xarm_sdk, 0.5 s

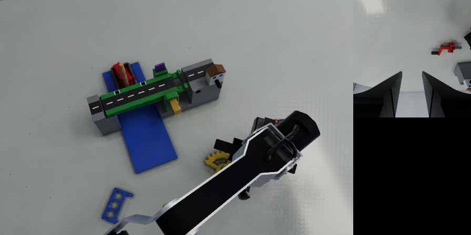R 195 -394 173, 52 -3 -86, 6 100 1, 34. L 260 -203 17, 30 -17 -94, 52 85 1, 24. Camera 109 2 636, 41 -9 -91, -22 -98 0
right.set_servo_cartesian([195.2, -394.4, 172.9, 179.6, 31.1, 176.1])
right.set_gripper_position(330)
left.set_servo_cartesian([260.2, -203.3, 16.6, 179.5, 20.4, 148.3])
left.set_gripper_position(234)

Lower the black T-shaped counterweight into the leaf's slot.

right.set_servo_cartesian([196.6, -373.9, 172.7, 185.7, 33.4, 184.6])
right.set_gripper_position(327)
left.set_servo_cartesian([260.9, -200.1, 41.5, 179.2, 20.0, 148.7])
left.set_gripper_position(0)
